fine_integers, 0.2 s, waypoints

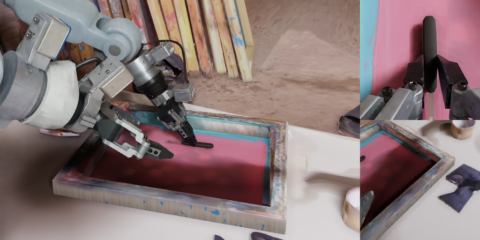R 292 -215 222, 79 11 -60, 12 -99 -2, 101. L 491 42 18, 45 -36 -82, -63 -78 0, 14. Camera 96 -715 558, 37 79 -49, 90 -43 0
29214,-21468,22227,-27428,-1556,-13736,10140,49146,4169,1801,26613,-9347,8395,1365

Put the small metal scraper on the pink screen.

29214,-21468,22227,-27428,-1556,-13736,10140,49053,3982,1804,26591,-9377,8383,0
